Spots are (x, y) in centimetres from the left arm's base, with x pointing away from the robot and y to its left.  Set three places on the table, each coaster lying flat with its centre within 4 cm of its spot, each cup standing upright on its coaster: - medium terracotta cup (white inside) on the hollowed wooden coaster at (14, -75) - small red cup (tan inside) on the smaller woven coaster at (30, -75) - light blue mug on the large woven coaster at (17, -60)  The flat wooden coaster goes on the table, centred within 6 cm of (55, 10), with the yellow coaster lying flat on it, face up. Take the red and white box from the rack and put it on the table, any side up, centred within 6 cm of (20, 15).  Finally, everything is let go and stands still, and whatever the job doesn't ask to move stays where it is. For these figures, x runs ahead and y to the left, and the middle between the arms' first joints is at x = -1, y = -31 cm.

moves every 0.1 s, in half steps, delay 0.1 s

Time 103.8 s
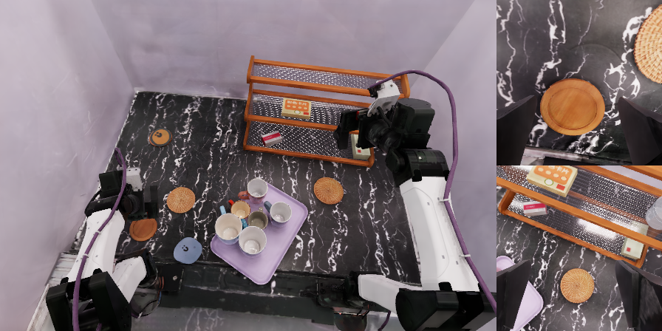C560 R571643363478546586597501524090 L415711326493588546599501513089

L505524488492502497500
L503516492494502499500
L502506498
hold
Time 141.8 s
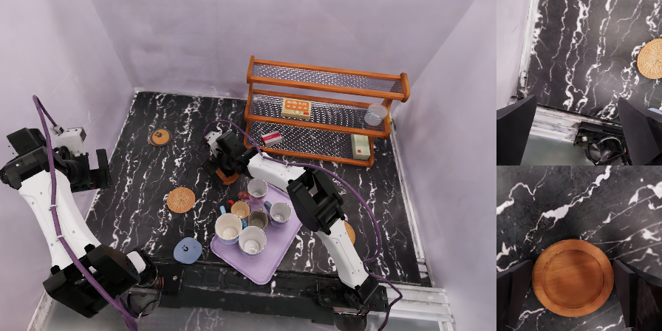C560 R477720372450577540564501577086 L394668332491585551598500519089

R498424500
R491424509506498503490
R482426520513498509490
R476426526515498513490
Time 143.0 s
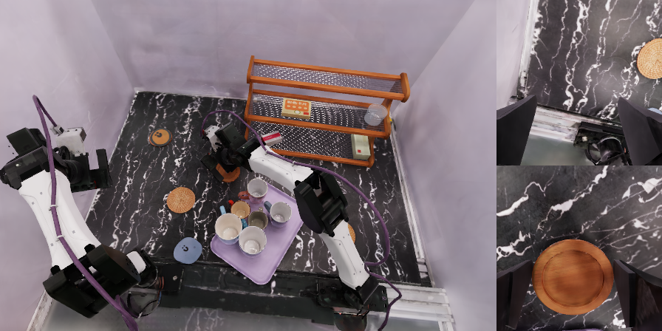C560 R478709371451578539564502577086 L394668332491585551598500519089

R500516502
R502520498
R504520498
R504520496
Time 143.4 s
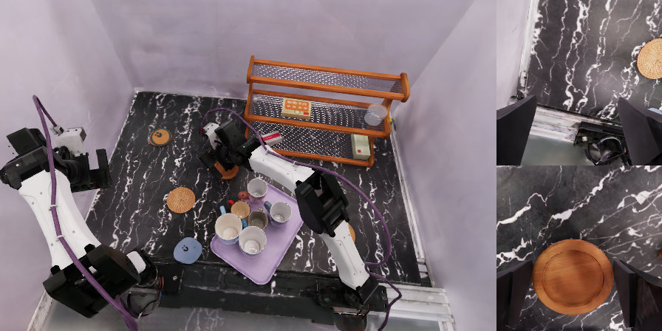C560 R477708372449576541563501577086 L394668332491585551598500519089

R506522495
R506522495
R506520495
R506520497
R506520495
R506496495
R506472495
R517432490496500498490
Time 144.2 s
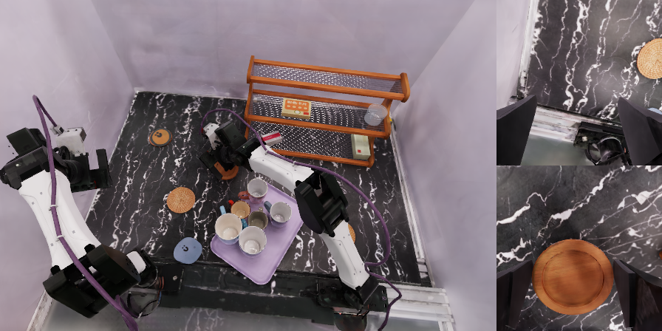C560 R477708372450577540563501577086 L394668332491585551598500519089

R523392490
R550368478500508502490
R579348465502518504490
R570362472505516506490
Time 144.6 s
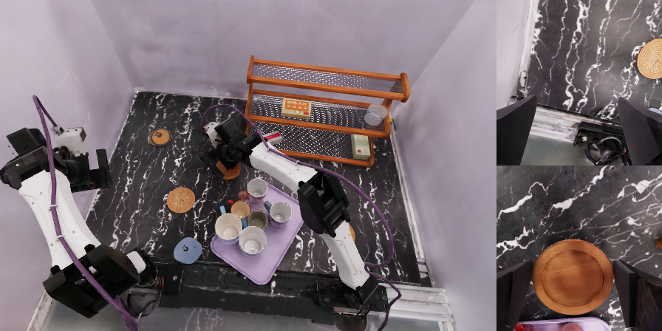C560 R480703370453580537564502577086 L394668332491585551598500519089

R576386469505518506490
R573426468503520506490
R588462454496522500490
R569464468498518502490
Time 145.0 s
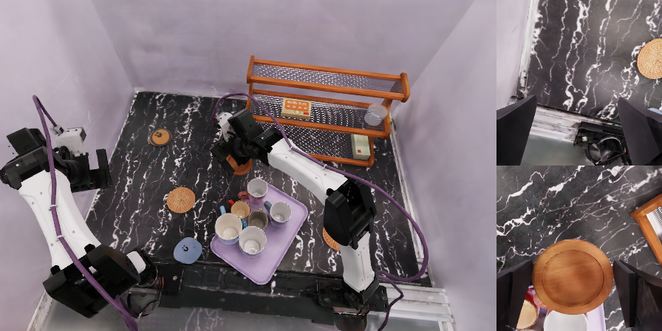C560 R491689365454579542568501573086 L394668332491585551598500519089

R564444476505520508490
R568442476507520509490
R583450463505522508490
R564450476505518508490
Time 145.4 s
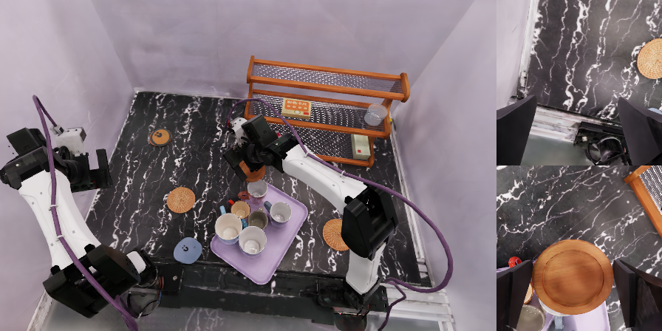C560 R504688358459580544574501568086 L394668332491585551598500519089

R563452481507518509490
R566460476507518507490
R583476461503520506490
R566470472503516506490
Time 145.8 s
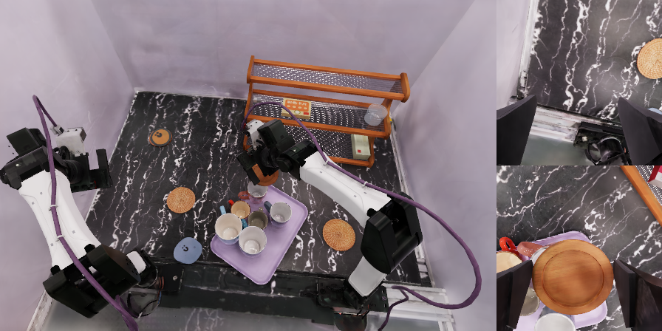C560 R512686355461580547577500564086 L394668332491585551598500519089

R564466474507518507490
R566474474507520507490
R583490461502522504490
R566484472503520506490
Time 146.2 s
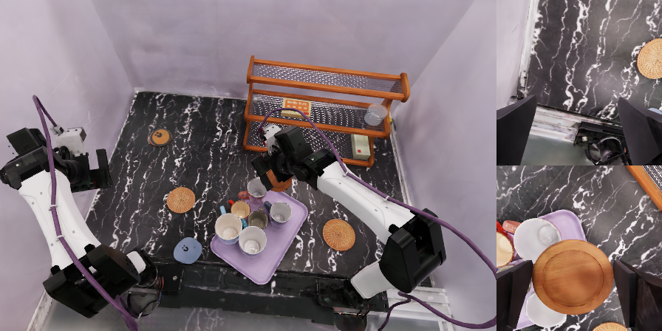C560 R525685349465580550582500557086 L394668332491585551598500519089

R564480476505520506490
R566488470505522506490
R581500461502524504490
R566494470502522504490
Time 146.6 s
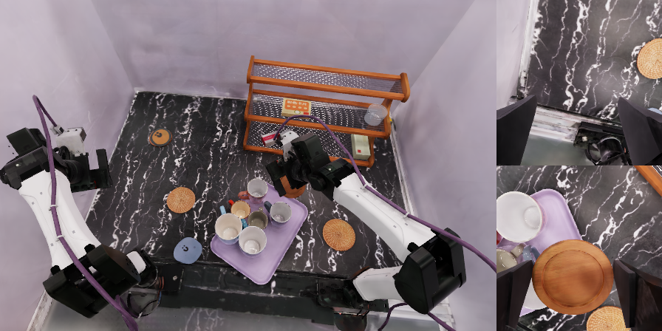C560 R535686344469579553586500551086 L394668332491585551598500519089

R564490474505522506490
R566498472505522506490
R581510459500524504490
R564502468502520504490
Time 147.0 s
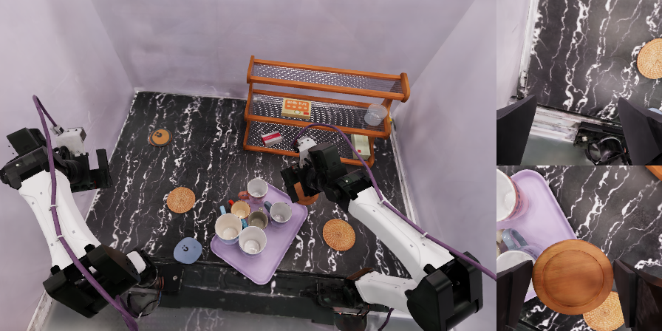C560 R546687339474579556591500542086 L394668332491585551598500519089

R560500471502518504490
R563510466500518504490
R579522457498520502490
R561514465500516502490
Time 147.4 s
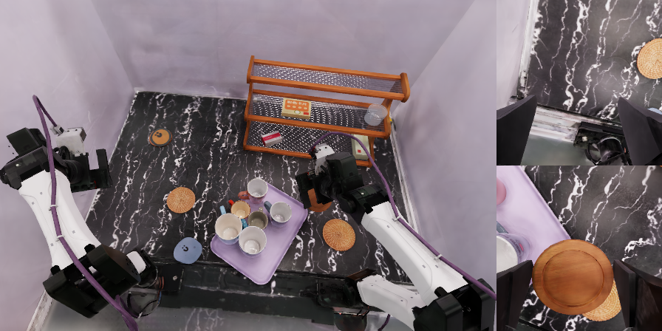C560 R557689335480578560595500532086 L394668332491585551598500519089

R555510465500512502490
R555516463498510502490
R570526454498512502490
R557520461498510502490
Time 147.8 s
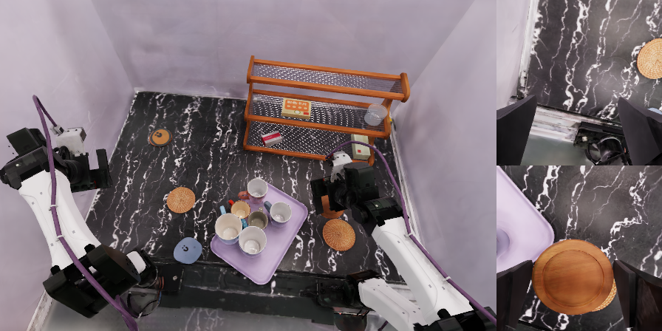C560 R565690332485577562597500525086 L394668332491585551598500519089

R551520459498506502490
R551522459498504502490
R564532452496508502490
R551526459496506502490
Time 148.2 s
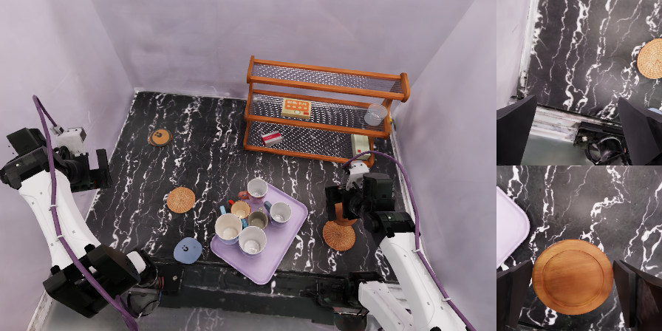C560 R576694327490576564599499516086 L394668332491585551598500519089

R543524462496502502490
R543526462496502504490
R558532455498504504490
R545524462
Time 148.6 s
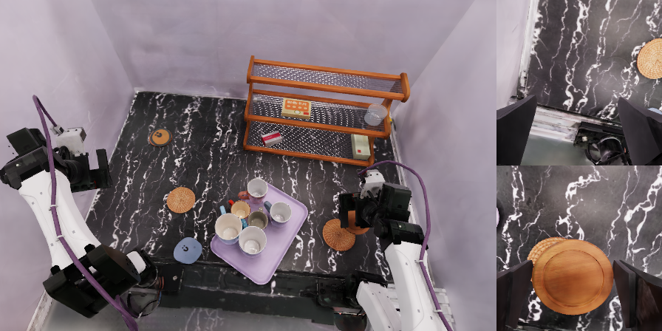C560 R587697322496577564600499508086 L394668332491585551598500519089

R537522463500500504490
R537524465500498504490
R551530459501502506490
R539524466
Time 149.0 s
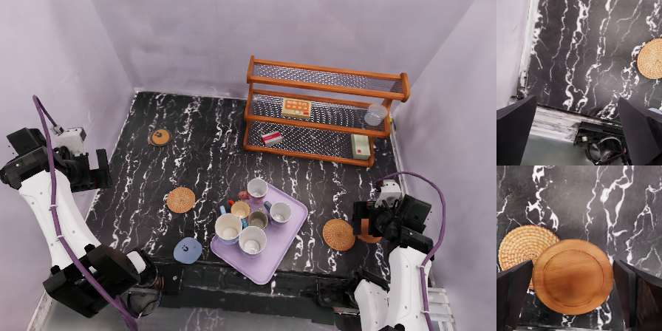C560 R597701317501577564600499500086 L394668332491585551598500519089

R532528471501500506490
R532530473503500506490
R547540466503508506490
R540526476504506504490
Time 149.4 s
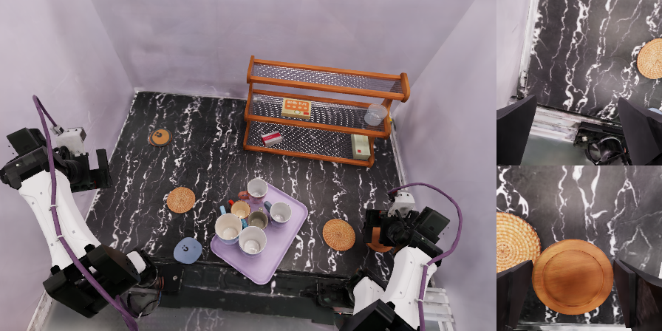C560 R606706310505578562600500492086 L394668332491585551598500519089

R533532487506496501490
R532542493508490501490
R527546492508492501490
R518538496508492501490
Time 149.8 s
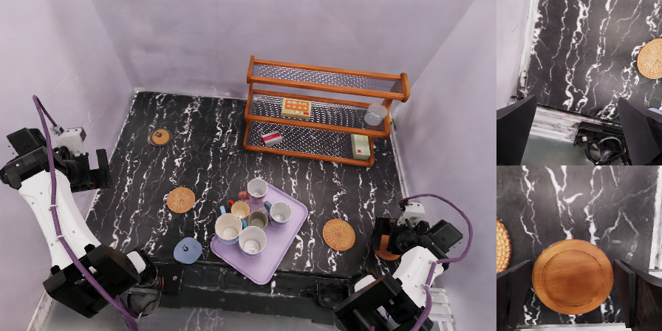C560 R614714305507580560599501486086 L394668332491585551598500519089

R503524510510490497490
R500512518512490495490
R495518514510492499490
R491516511508494503490
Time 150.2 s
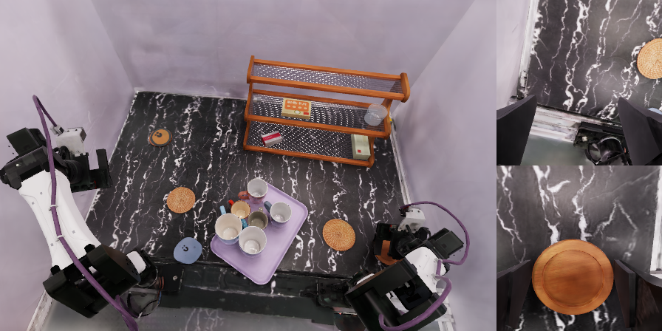C560 R616718305508579561599500488086 L394668332491585551598500519089

R489514511508494503490
R491504511508494503490
R489504509506496503490
R486504505505496506490
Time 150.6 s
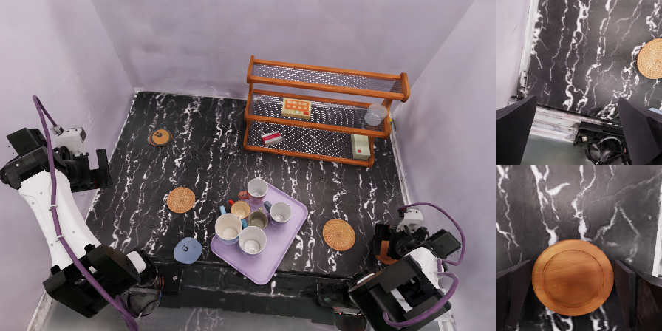C560 R616720306508578562599499489086 L394668332491585551598500519089

R486506503503496506490
R486506501503498506514
R486504501503498506505
R486500499503498506500
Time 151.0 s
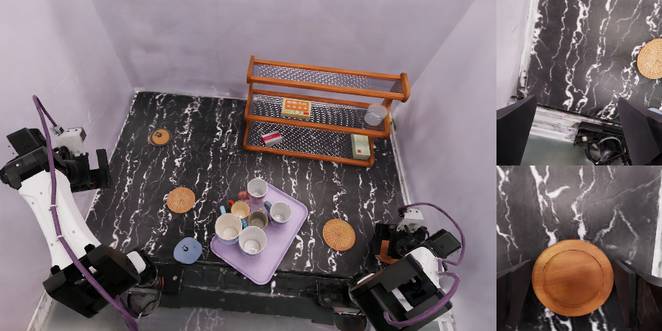C560 R617720306508577563599499490087 L394668332491585551598500519089

R486496499501498506500
R486468499501498506500
R486442499501498506500
R490442499
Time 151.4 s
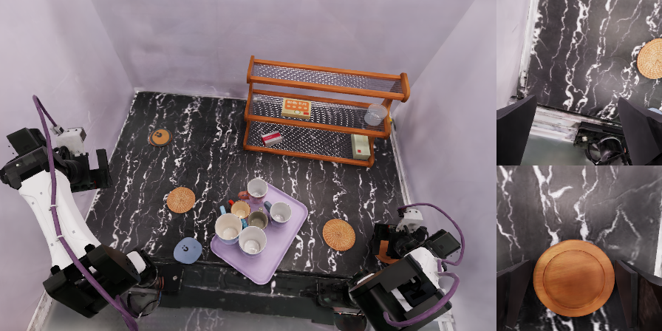C560 R615719306506577563600500490089 L394668332491585551598500519089

R498450504
R494474503
R490486501499498506500
R496484504
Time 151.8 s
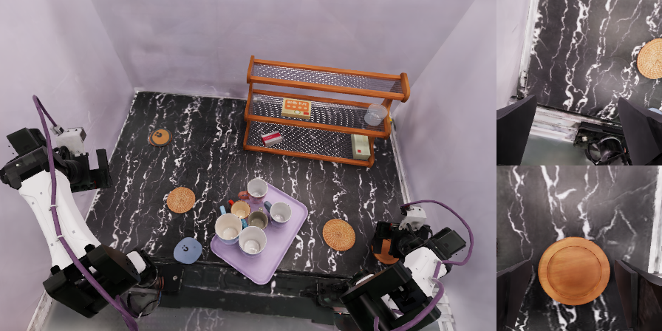C560 R615714306506577563600501490089 L394668332491585551598500519089

R501482506
R505482506
R503486506
R500494504
